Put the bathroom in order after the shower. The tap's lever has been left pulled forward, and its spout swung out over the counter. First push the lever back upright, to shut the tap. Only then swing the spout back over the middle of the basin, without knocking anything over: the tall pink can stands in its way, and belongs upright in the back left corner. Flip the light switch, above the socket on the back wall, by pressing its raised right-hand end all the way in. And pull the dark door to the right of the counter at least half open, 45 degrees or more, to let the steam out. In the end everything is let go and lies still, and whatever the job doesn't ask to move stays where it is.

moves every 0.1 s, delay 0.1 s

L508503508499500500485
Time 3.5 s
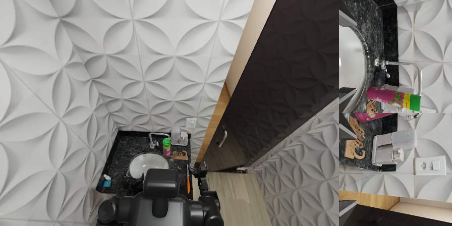C550 R554766353493526596600501507107e555749214 L439765335519524595598498481107e417725202

L517506516498500501485
L524503524499501501463e481531526
L527503527500501500471e476535533
L527502524500502500481
L526504524499501500470
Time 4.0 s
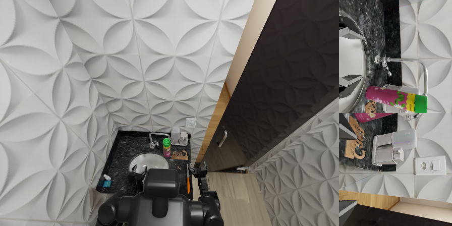C550 R554766353493526596600501507107e555749214 L447769344518529594598499482069e412736211

L526504526499501501474e495534536
L525503525500501500482e493530537
L526503526500502501470
L526505527499501501473
L523502525500500500482
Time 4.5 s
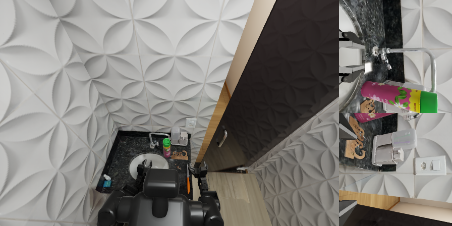C550 R554766353493526596600501507107e555749214 L459773356518533593598500481028e412751227

L522503526500500500479e504522538
L522507528499500500482e503521543
L518503524500501501491
L515504525
L516507529
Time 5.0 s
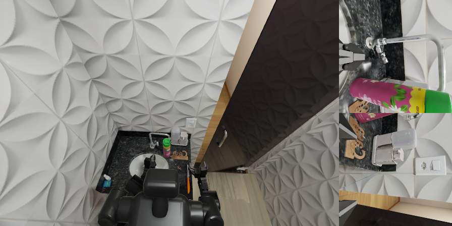C550 R554766353493526596600501507107e555749214 L468776368518535592598500481000e416760243

L512506523e500508531
L512505525e496507533
L512508530
L510506524
L508504522
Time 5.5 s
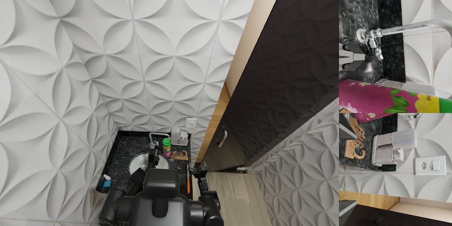C550 R554766353493526596600501507107e555749214 L473781380518535592598500481000e418764257

L507506523e498502528
L504498521e493500528
L499489517
L498485516
L497485516
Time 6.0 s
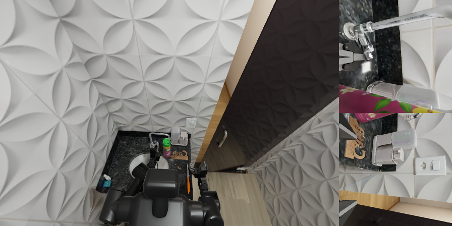C550 R554766353493526596600501507107e555749214 L475781389518535592598500480000e417765267

L497486515e493498519
L498490512e491497517
L497493510
L498495509
L498496508
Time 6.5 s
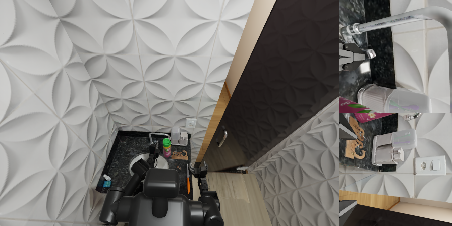C550 R554766353493526596600501507107e555749214 L474777394519534592598500480000e415764274

L498497507
L498497504e494498507
L499498502e494498506
L499499502
hold
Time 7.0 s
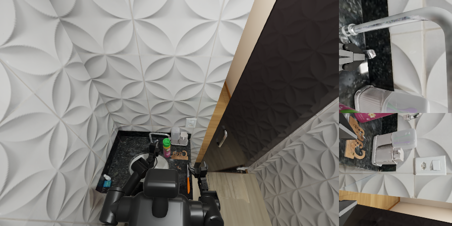C550 R554766353493526596600501507107e555749214 L474776396518534592598500481000e414764276

hold
L500499502
L499499503
L499500503
L500500503
L500500503e494497507
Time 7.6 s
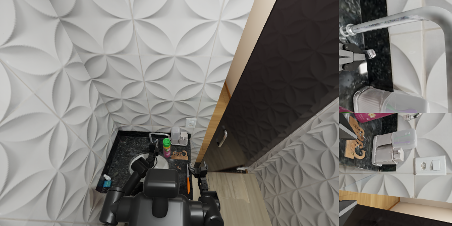C550 R554766353493526596600501507107e555749214 L474776397518534592598500481000e414764277

L499500503e493497507
L499500503
L499500503
L500500502
L500500502
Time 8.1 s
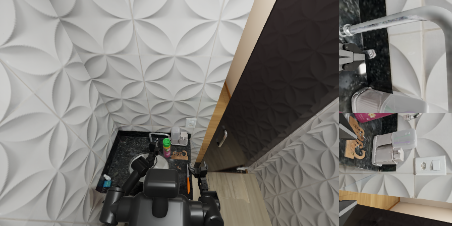C550 R554766353493526596600501507107e555749214 L473776398518534592598500481000e413763279

L500500503
L499500503
L500500500
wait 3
L498497490501500500514
L497493479502500499509
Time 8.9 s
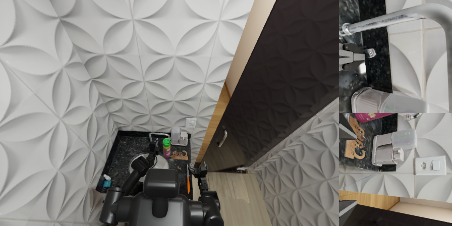C550 R554766353493526596600501507107e555749214 L474776398518534592598500480001e412763278

L496493469502500499522
L495493464503500500516
L496494465502501500511
L497496464502501499519
L497493463503501499517
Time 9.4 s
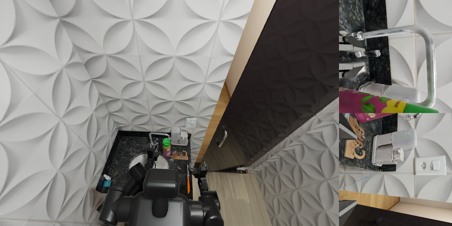C550 R554766353493526596600501507107e555749214 L471770384518528594598500481025e406762267

L499496464501501499512
L506495465502502499526
L513493465504503499523
L512497474502503499516
L519501485501505499527
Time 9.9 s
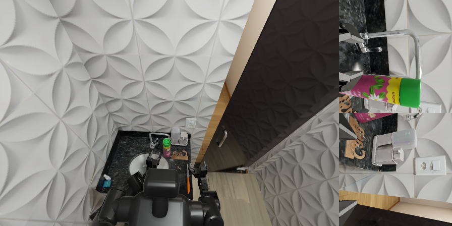C550 R554766353493526596600501507107e555749214 L474765368520521596598500479059e401758256

L524499492503507499524
L524500494502507499516
L520500497502505499526e509505501
L517499499502503499523e511505501
L515500499501503499517
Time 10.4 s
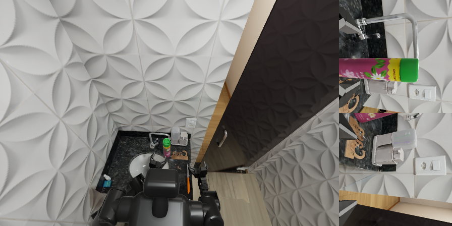C550 R554766353493526596600501507107e555749214 L483765365529517594596500470095e402759256

L513500500501503499505
L510500500
L509500500500502499500
L509499499
L509500499501502500500
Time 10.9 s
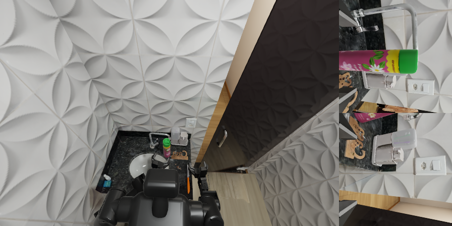C550 R554766353493526596600501507107e555749214 L488764365532515593595500467106e405760258

L509500499
L505501500
L503500500
hold
hold
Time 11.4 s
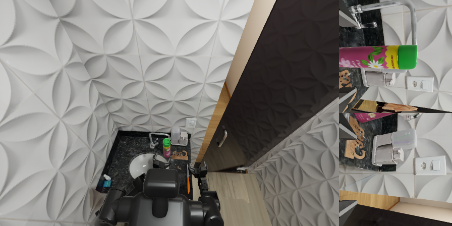C550 R554766353493526596600501507107e555749214 L490764365533514593594500466106e406761259

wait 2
L503502506
L505503512
L507503521
L509502527
L509501529500500499491
L507501525501500499491
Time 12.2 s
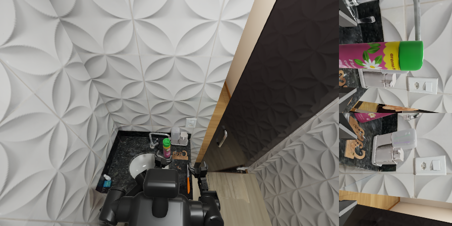C550 R554766353493526596600501507107e555749214 L494766374534515593594500465106e411763264

L504500518501500500493
L504500514500500500481
L504500513500500500483
L502500510500500500487
L500499505500500500460
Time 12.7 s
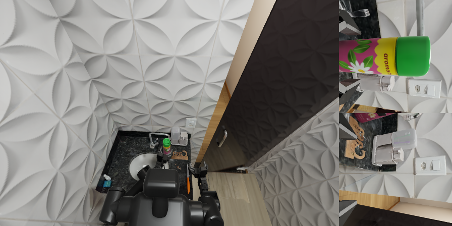C550 R554766353493526596600501507107e555749214 L497767381535514593594500465083e415765270

L499499502500500500460
L499500501500500500460
L499500501500500500460
L499500500500500500460
L499500500500499500460
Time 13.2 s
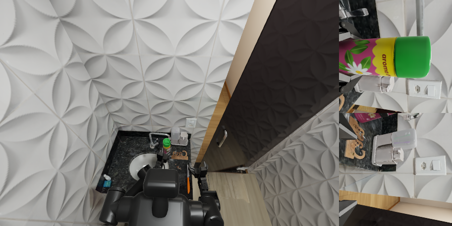C550 R554766353493526596600501507107e555749214 L497767382535514593594500465059e415765271

L500491500
L500482500e496498508
L500483501e495498508
L500489501
L501497499
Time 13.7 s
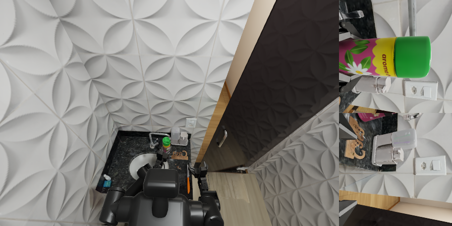C550 R554766353493526596600501507107e555749214 L496763382534515593594500466059e414764273

L501498499
L501497499
L501497500
L501498500
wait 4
L487500500500497500490
L475500500500494500490
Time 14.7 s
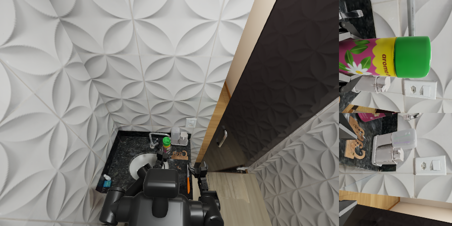C550 R554766353493526596600501507107e556749214 L496763382534514593594500466059e414764273

Re521496499 L465501499500491500490
Re528495499 L462502499500490500490
R499502499 L464502499500490500490
L464502499499490500490
Re525494501 L463501499499490500490
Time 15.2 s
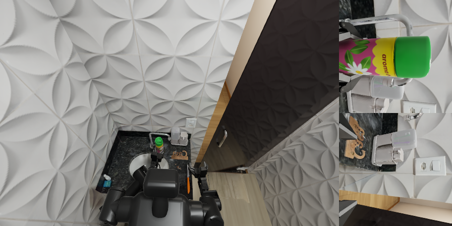C550 R554766353493526596600500507107e562748214 L479762382518514597598500481059e410763267

Re531493502 L465501499500491500490
R492498504500496499493 L465502501500491500490
R486495509500495500493 L463503502499490500490
R485492512500494500495 L464501503500490500490
R480488515501492500488e527506522 L465501505500491500490
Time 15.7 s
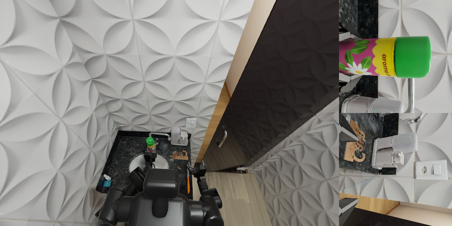C550 R551766355489527596599500512102e568749217 L462762382502514599600500499059e407762261

R475485519501490500489e528508528 L463502508499491500490
R475485519501490500491 L464502508500491500490e502500493
R475484519502490500486 L465502510500493500490e502500495
R474485520501490500489 L466503512499494500490
R476487519501490500492 L466502513499494501490
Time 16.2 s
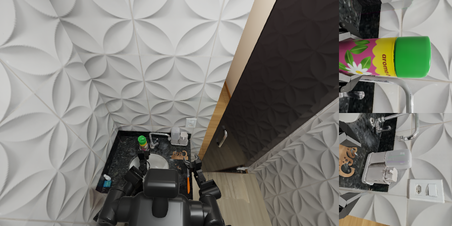C550 R538760363472527592596501529085e575754230 L445762386488514598599499512059e406761259

R476486519501490499487 L467502515500494500490
R476488519501490499489 L466501518500494500490
R477486518501491499492 L468500518500494500490
R480489516500492499490 L469499518500494501490
R481489515501492499491 L468500519500494500490
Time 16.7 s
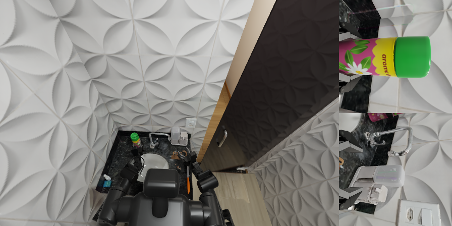C550 R525755371456526586589501545069e578759247 L428763394478514596597500522059e406761262

R484491514501493499493 L469500519500494500490
R487494512500494499492 L468499519501494500490
R489494511500495499493 L468499519501494500490
R490495510500496499495 L469499518500494500490
R492496508500496499494 L469499519500494500490
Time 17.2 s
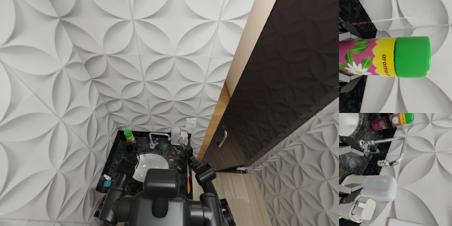C550 R516750377446526580583501556057e578760260 L413764402468514594595500532059e405761268

R492497507500496499495 L468499520500494500490
R494498507 L469499518500494500490
R495498507500498499500 L469499519501494500490
R496498506500498499500 L469500520501494499490
R498499505500498499500 L471500519500495499490
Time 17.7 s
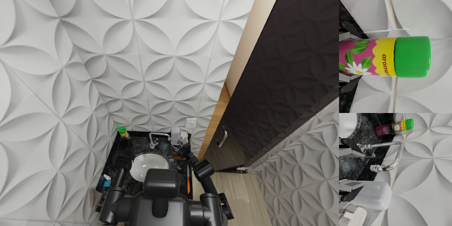C550 R510748380440525576579500562052e578760267 L398765411459514590591500541059e405761276

R497499505500498499495 L480501516
R497500505500498499495 L488504514
R497499505500498499494 L493506509
R498500504 L496505505
R501501503 L499503502500500501520
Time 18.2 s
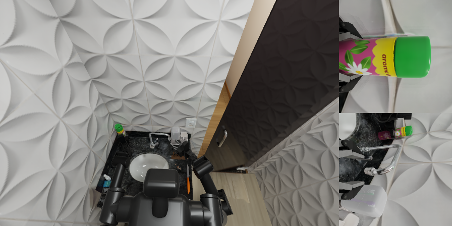C550 R507747382436525573575500566047e578759272 L390767417456514589590499545059e406760282

R503503501 L500501501500500500520
R505503501 L501500501500500500518
R505503501 L501503500500500500506
R505503501 L501503499
R505503501 L501504499
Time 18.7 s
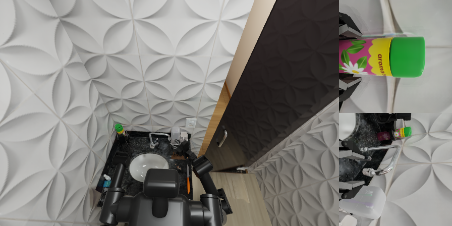C550 R506746382436525573575500566046e578759273 L390766418456513589589499545078e406760282

R504502500 L500503499
R502501500 L506502486
L513500472
L511501476
L510502475
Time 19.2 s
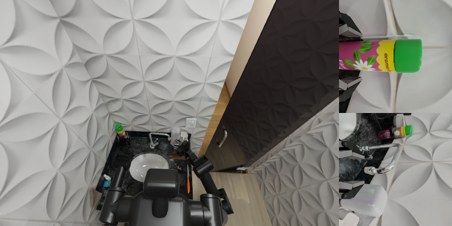C550 R507747383437526573576500565046e579759273 L393766412456513589590500544078e406761277

L511500470
L509501476
L507500475499504500500
L506498472499506500500
L505498472499506501500
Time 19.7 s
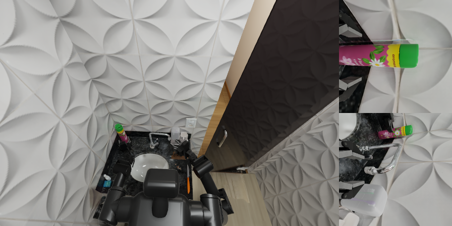C550 R507747383437526573576500565046e579759273 L399765400459514590591499541078e404761266

L502500483500504501500
L501500487500503500500
L501499486500504500500
L501497486500504501500
L500499488500503501500
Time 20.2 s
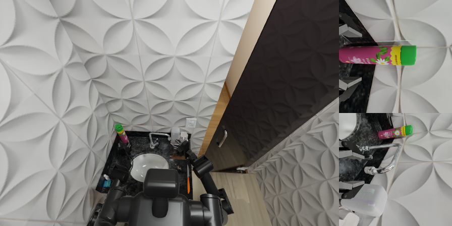C550 R507747383437526573576500565046e579759273 L401764391467514593594499534078e400758256

L501499491
L500499492500502500500
L500498492
L500498492500502501500
L501499492500502500500
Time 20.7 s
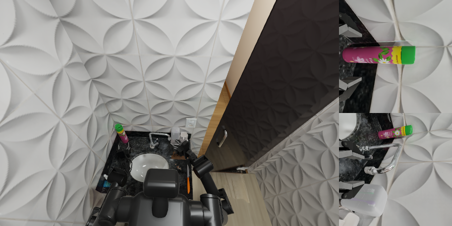C550 R507747383437526573576500565046e579759273 L402764387470514594595499530078e398756251

L499499495
L499499498
hold
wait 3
R496502504
R492503508
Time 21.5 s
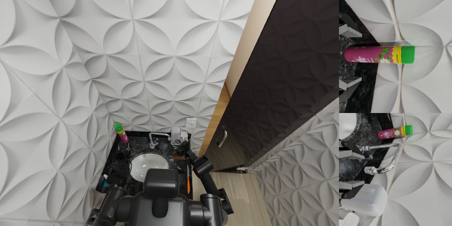C550 R507747383437526573576500565046e579759273 L402764386472514595596499529078e398755249

R485505514
R481506518
R480506518
R482505517
R484504517500499500495
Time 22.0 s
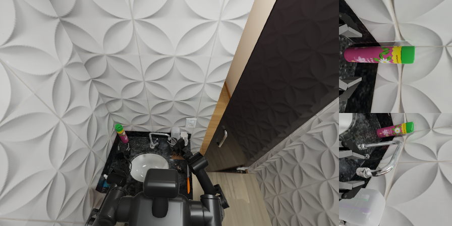C550 R500750390437526573576500565046e574759279 L402763386472514595596499529078e398755249

R484504517500499500495
R488502507
R492500495499500500500
R495500486498501500500
R494499481498501500500
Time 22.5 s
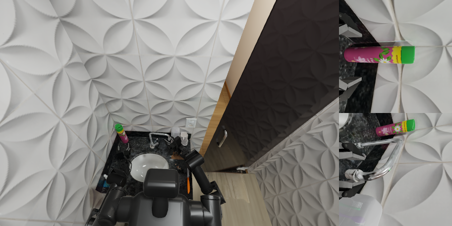C550 R495752393438527573576499565041e570759283 L402763386472514595596499529078e398755249

R491499473498502499500e502503488
R488499468497502498500e500503487
R483500465496501498500
R480499465496501498500
R485499478
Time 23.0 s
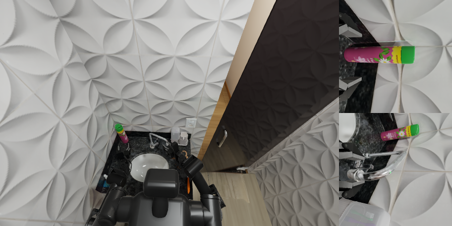C550 R491752380443534575579499561041e569761278 L402763386472514595596499529078e398755249

R483498480498501500500
R480499476497503498500
R470498470496501499500e478505498
R468497474496501499500e476504501
R467498479497501499500
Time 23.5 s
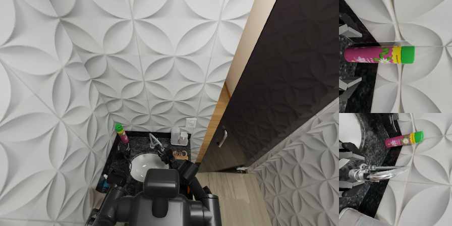C550 R482753368448540575582499557041e560764275 L402763386472514595596499529078e398755249

R464497481498501500500
R463498484498502500500
R463499486499502500500
R475499491e493498508
R479500494e500498512
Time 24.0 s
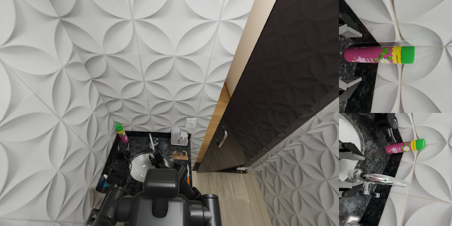C550 R466752359451542576584500554041e545765275 L402763386472514595596499529078e398755249

R483501500500501500500
R480500498
R484499498500501500500e497498510
R488499499e502497513
R490500500
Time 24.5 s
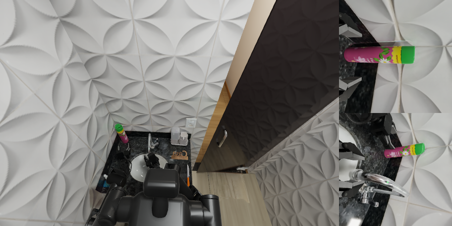C550 R458752358453543577585500552041e543764279 L402763386472514595596499529078e398755249

R491500500
R490500500
R491499500500501501500e504496513
R492499500e507496516
R493500501
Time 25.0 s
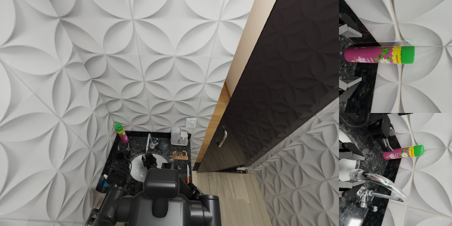C550 R454752358453542578586501551041e543763282 L402763386472514595596499529078e398755249

R496500501
R497500500
hold
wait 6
R505497496500500500506
R511494493500500500506
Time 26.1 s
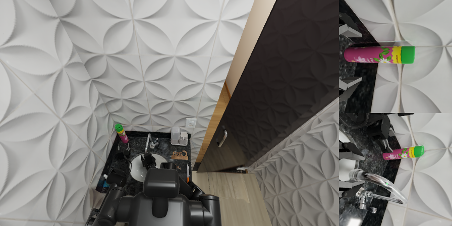C550 R453752358453542578586500551042e544763284 L402763386472514595596499529078e398755249

R519489485500500500510
R524487479500501500507e518501497
R521488481e519500501
R527490496502502499496
R533489505502503500495
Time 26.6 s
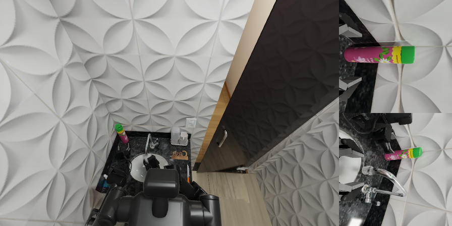C550 R461746350453542577585501552051e550763283 L402763386472514595596499529078e398755249

R537490508502504500500e532495504
R537491511502504501491e537493507
R538491516504504500491
R537491516504504500494
R525494510502503500500
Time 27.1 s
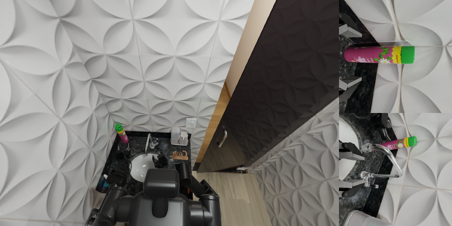C550 R477741355456538581588500548041e564761284 L402763386472514595596499529078e398755249

R525494510502503500491
R531493512502503501491e527492497
R538492516502504501494e531490496
R526495511502503500500
R525495510502503500491
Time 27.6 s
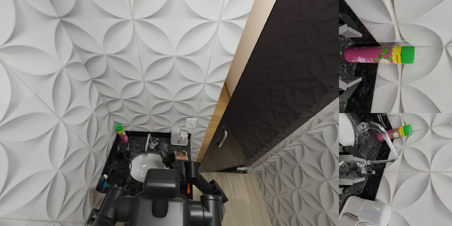C550 R491738361459535584590500544032e576757283 L402763386472514595596499529078e398755249

R530493511502503500491
R538491515503504500493
R526494510502503500500
R526496510501503500491
R529494512502503501491
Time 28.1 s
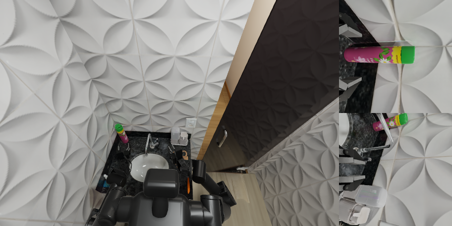C550 R503735367461532587591500541023e585754281 L402763386472514595596499529078e398755249

R537492516503505500494
R525496510501503500500
R525496512501504500494
R530495515502505500494
R536494519502507500500
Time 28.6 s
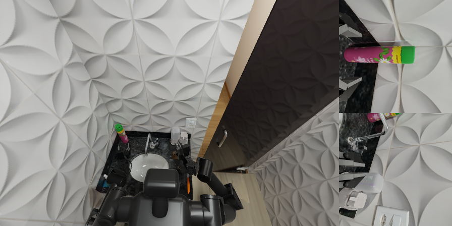C550 R516731373465528589593500536013e592750277 L402763386472514595596499529078e398755249

R525497512501505500500
R524496513502506500500
R529495517502507500500
R533495521502509500500
R523496514501506499500
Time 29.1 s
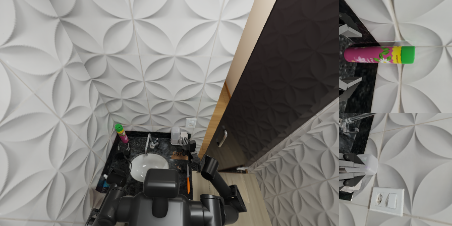C550 R529729381475525593597500526010e595748276 L402763386472514595596499529078e398755249

R522495514501506500500
R528494519502508500500
R528494518502508500500
R524495519502508500490
R525494523502509500490
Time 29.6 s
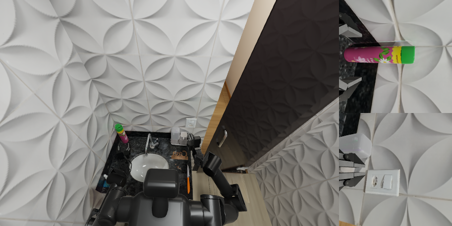C550 R540727390486523596599500515007e595747278 L402763386472514595596499529078e398755249

R519496525501505500500
R513496524
R507497514
R504498513
R503499515
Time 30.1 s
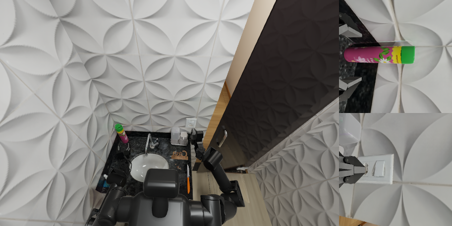C550 R547725400491522597600500509000e594746283 L402763386472514595596499529078e398755249

R503499511
R502498509
R501499509
R501499508e495502505
R501499507e495502505
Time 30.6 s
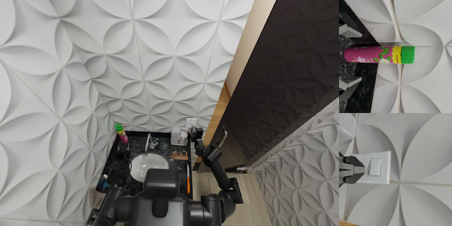C550 R547725405491522597600499509000e593745287 L402763386472514595596499529078e398755249

R502500508
R503499507
R502499506
R501499506
R501500504
